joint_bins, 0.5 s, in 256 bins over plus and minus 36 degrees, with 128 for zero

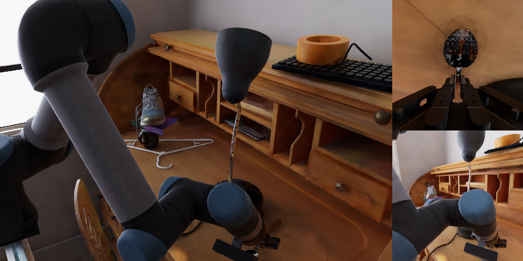R joints -241 -52 109 -151 -52 96, 536 -377 31, 56 25 -79, -41 91 -1, 8. Camera 68 -836 622, 48 78 -41, 85 -52 0

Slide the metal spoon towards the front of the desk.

129 128 128 129 127 127 0
